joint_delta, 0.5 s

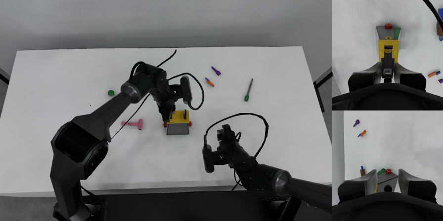R joints 48 84 -28 -73 28 13, 239 -137 169, 64 10 -77, -74 -20 -64, 35. L joints -35 117 -94 -11 64 59, 340 33 191, -1 -23 -97, 100 2 -1, 20. Camera 20 38 954, 38 2 -93, -1 -100 -2

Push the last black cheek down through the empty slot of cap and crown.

R500500500500500500501 L500507513501482504480
